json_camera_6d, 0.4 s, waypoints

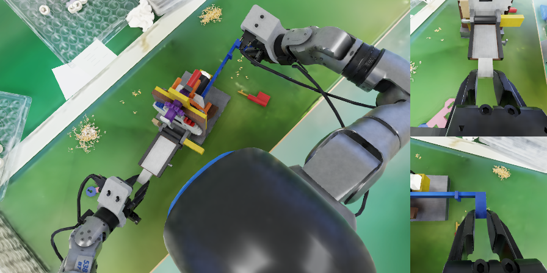R 98 -194 698, -51 -20 83, 52 -84 12, 16. L -140 99 694, 47 -56 69, 85 51 -17, 22. Camera 765, 0 -19 -98
{"right": {"position": [0.098, -0.194, 0.698], "rotation": [-0.679, -0.501, -0.537, 0.525, -0.843, 0.122], "gripper": 0.016}, "left": {"position": [-0.140, 0.099, 0.694], "rotation": [0.256, -0.660, -0.706, 0.846, 0.506, -0.166], "gripper": 0.022}}

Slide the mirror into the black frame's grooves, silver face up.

{"right": {"position": [0.096, -0.191, 0.697], "rotation": [-0.681, -0.499, -0.536, 0.531, -0.840, 0.108], "gripper": 0.000}, "left": {"position": [-0.138, 0.095, 0.693], "rotation": [0.256, -0.651, -0.715, 0.844, 0.511, -0.162], "gripper": 0.000}}
